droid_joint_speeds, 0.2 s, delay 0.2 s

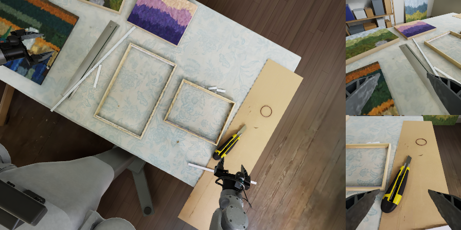R joints -38 22 -9 -110 85 1 5, 310 -476 114, 68 6 -73, 6 -100 -2, 82. L joints 153 -27 -133 -97 -53 6 -36, 363 434 145, 74 -37 -56, -46 -89 -2, 83. Camera 323 -180 960, 5 2 -100, 48 -87 0

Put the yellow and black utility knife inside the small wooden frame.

[0.01, -0.12, -0.08, -0.28, 0.27, 0.03, -0.61, 0.01, -0.02, 0.00, 0.19, -0.20, 0.02, 0.03, 0.27, 0.00]
